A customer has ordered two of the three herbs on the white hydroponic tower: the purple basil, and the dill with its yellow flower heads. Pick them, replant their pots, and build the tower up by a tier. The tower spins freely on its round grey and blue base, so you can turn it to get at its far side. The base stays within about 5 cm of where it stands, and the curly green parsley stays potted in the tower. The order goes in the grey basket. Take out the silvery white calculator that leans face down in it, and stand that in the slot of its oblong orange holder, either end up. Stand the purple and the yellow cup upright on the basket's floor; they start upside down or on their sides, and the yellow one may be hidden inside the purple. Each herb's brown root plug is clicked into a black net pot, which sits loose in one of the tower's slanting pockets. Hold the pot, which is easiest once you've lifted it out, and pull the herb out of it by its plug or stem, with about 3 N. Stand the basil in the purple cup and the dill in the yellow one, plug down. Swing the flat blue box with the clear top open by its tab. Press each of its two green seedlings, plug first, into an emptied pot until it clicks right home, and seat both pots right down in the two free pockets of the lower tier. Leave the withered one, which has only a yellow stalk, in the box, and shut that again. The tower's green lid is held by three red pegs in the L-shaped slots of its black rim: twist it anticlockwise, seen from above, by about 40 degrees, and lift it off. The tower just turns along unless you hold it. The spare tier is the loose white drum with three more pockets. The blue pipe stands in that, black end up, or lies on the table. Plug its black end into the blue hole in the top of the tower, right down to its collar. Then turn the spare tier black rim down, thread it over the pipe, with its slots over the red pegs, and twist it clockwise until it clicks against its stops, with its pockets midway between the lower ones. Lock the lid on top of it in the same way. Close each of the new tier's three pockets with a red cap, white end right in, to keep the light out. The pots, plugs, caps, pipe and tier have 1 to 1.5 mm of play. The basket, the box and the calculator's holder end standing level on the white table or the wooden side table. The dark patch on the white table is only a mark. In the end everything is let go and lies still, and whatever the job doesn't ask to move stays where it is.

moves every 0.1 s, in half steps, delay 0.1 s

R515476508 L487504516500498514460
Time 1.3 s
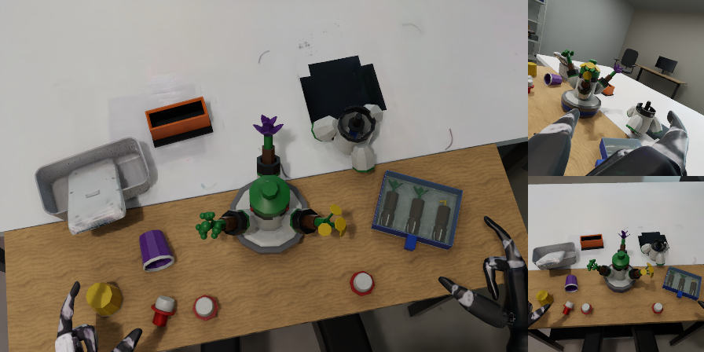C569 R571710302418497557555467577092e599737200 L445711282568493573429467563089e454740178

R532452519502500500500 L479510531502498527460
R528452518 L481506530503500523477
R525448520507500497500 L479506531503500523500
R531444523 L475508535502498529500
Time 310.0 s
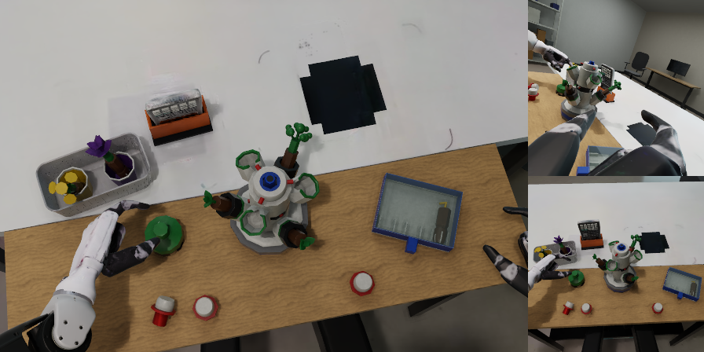C569 R579697307413498549547469583051e633716212 L453724316579552533466491594046e395674238

L487538492493488495500
Re510488503 L490532497495490495500
Re511488506 L496528497497492495500
L496526497496492497500
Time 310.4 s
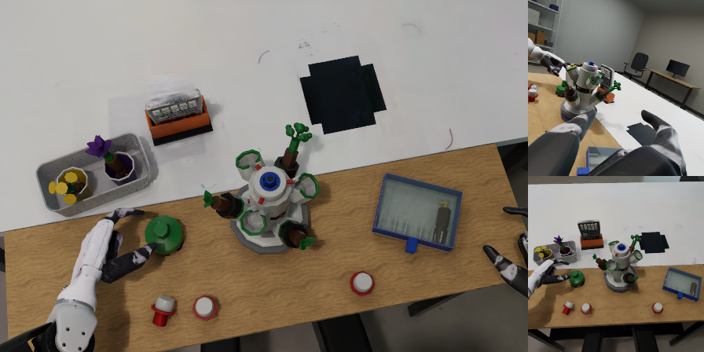C569 R579697307413498549547469582051e634715212 L452729315579550536461494592046e395678238

L496526497496492497500
L496524499496492497500
L496524499496492497500
L496516497
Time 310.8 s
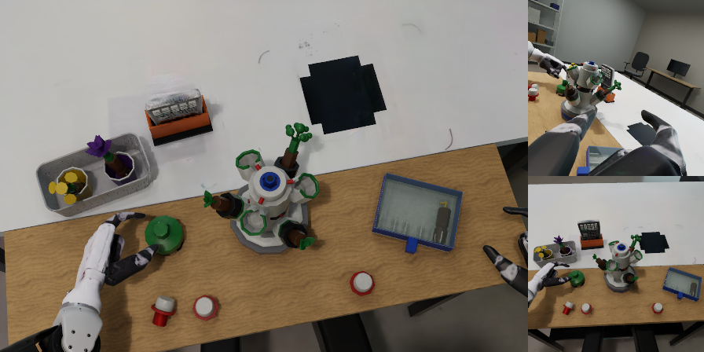C569 R579696307413498549547469583051e634714212 L452733315578548539457496590046e396680238

L496510497
L494506499
L494506499
L496506499
L496506499
L496506499
L494506499
L494506499
L496504499
L496504497
L496504497
L496504499
L509514505
L523524511498496502500
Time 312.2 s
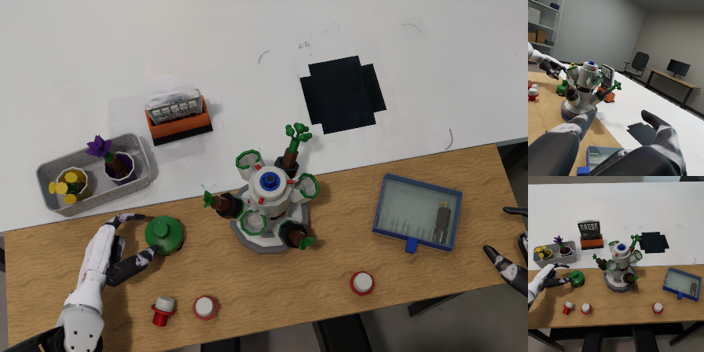C569 R579696307413498549547469583051e634714212 L452734316578548540456497590046e397682239

L529526512
L527524510
L512516504
L502510500
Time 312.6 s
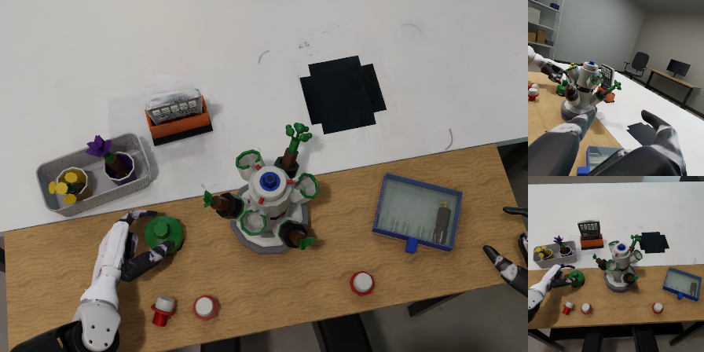C569 R579696307413498549547469583051e634714212 L457737318578548540455497589046e399685242

L496506499500498502460
L496504499500498502460
L498506498498498502480
L498506498498498502479
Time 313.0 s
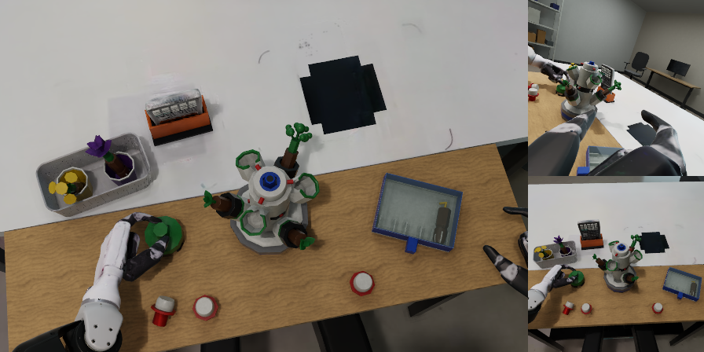C569 R579696307413498549547469583051e634714212 L456737318577548541455497589025e399686242

L498506498498498502479
L496490499
L496476499
L496460497
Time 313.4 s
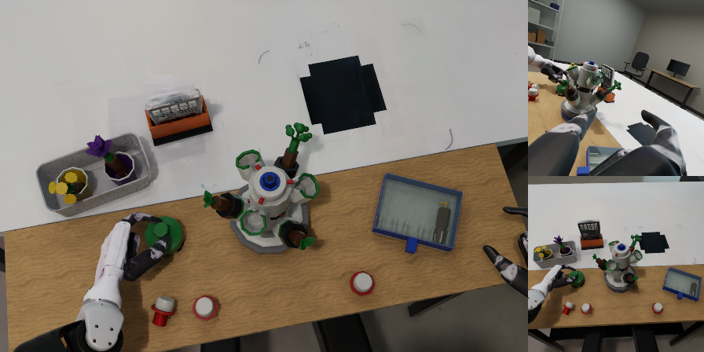C569 R579696307413498549547469583051e634714212 L457736317577549540454499589025e399685242

L494444501
L493434505
L493430505
L493450505
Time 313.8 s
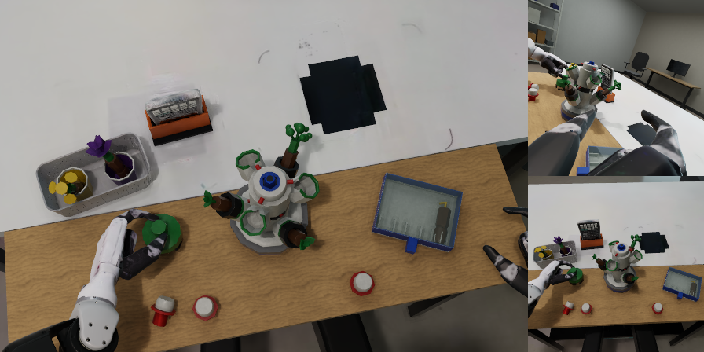C569 R579696307413498549547469583051e634714212 L457725317578549540454499589025e397679242

L493474505
L493494503
L494498501
L494498501
